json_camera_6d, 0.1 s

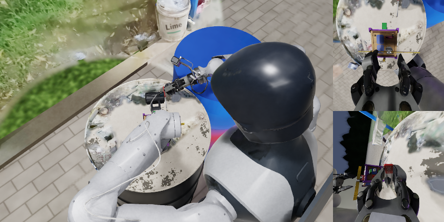R -1 -97 1297, -92 38 12, 13 1 99, 22. L -23 54 1083, -6 3 100, 99 -9 6, 50. Camera 1192, 0 -52 -86
{"right": {"position": [-0.001, -0.097, 1.297], "rotation": [-0.374, -0.925, 0.064, 0.133, 0.015, 0.991], "gripper": 0.022}, "left": {"position": [-0.023, 0.054, 1.083], "rotation": [-0.093, -0.995, 0.028, 0.994, -0.092, 0.064], "gripper": 0.050}}

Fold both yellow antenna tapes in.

{"right": {"position": [-0.018, -0.076, 1.288], "rotation": [-0.363, -0.883, 0.297, 0.072, 0.291, 0.954], "gripper": 0.000}, "left": {"position": [-0.023, 0.054, 1.083], "rotation": [-0.094, -0.995, 0.027, 0.994, -0.092, 0.064], "gripper": 0.051}}
